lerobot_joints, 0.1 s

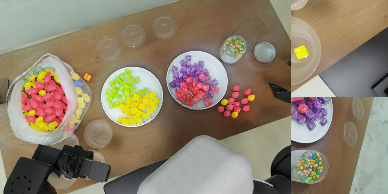R joints 31 -7 -61 -138 -2 44 78, 267 -453 204, 77 29 -57, 34 -94 -2, 92. L joints -51 79 -76 -143 -13 24 -74, 249 211 122, -12 -14 -98, -76 64 0, 27. Camera 165 47 1105, 21 -9 -97, -41 -91 0
{"right_j1.pos": 30.6, "right_j2.pos": -6.7, "right_j3.pos": -60.8, "right_j4.pos": -138.1, "right_j5.pos": -1.6, "right_j6.pos": 43.8, "right_j7.pos": 77.8, "right_grip.pos": 100, "left_j1.pos": -51.4, "left_j2.pos": 79.0, "left_j3.pos": -75.9, "left_j4.pos": -142.7, "left_j5.pos": -12.5, "left_j6.pos": 24.3, "left_j7.pos": -74.4, "left_grip.pos": 29}

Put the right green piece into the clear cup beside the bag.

{"right_j1.pos": 30.6, "right_j2.pos": -6.7, "right_j3.pos": -60.8, "right_j4.pos": -138.1, "right_j5.pos": -1.6, "right_j6.pos": 43.8, "right_j7.pos": 77.8, "right_grip.pos": 100, "left_j1.pos": -52.4, "left_j2.pos": 79.7, "left_j3.pos": -74.8, "left_j4.pos": -143.9, "left_j5.pos": -11.3, "left_j6.pos": 24.8, "left_j7.pos": -75.5, "left_grip.pos": 29}
